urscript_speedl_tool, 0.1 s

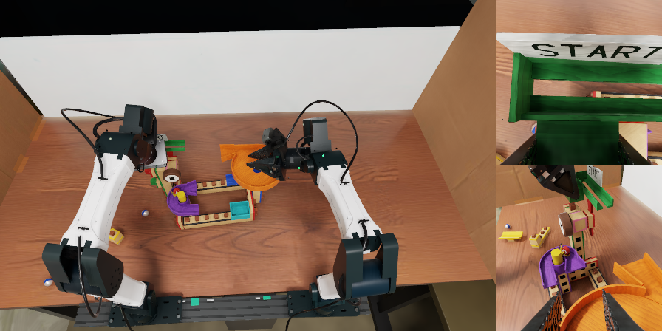R 15 663 468, -94 29 17, 17 0 98, 29. L -270 700 502, -7 86 51, 99 0 15, 44. Camera 964, 0 83 56, 100 0 0

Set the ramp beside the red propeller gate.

speedl(in_tool([0.000, 0.000, 0.000, 0.00, 0.00, 0.00]), a=5) # right
rq_move(181) # right
speedl(in_tool([-0.004, 0.000, 0.002, 0.00, 0.00, 0.00]), a=5) # left
rq_move(255) # left
